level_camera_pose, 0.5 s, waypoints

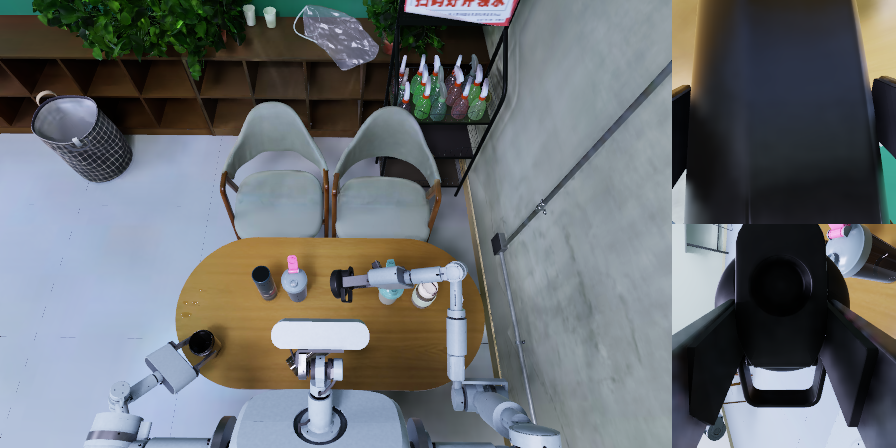R 48 1142 390, -89 46 6, 46 87 18, 41. L -463 1441 260, 56 53 63, -75 1 66, 87. Camera 1526, 0 89 46, 100 0 0
R512785348411546506546587518041 L384860315556553563425501566087

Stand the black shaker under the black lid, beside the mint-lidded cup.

R511785348411546507546587518000 L385861315556553564425500566040
